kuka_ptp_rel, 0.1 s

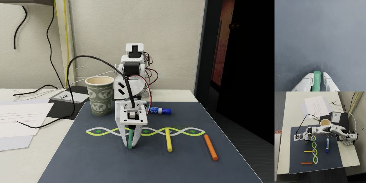R joints -9 56 -54 71 101, 317 55 20, 32 7 -95, 28 -96 3, 8. Camera 662 124 266, -92 -17 -35, -19 98 1

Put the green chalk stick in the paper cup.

PTP_REL {A1 -0.03, A2 -1.77, A3 -0.24, A4 1.09, A5 -0.01}
GRIP(0.0)
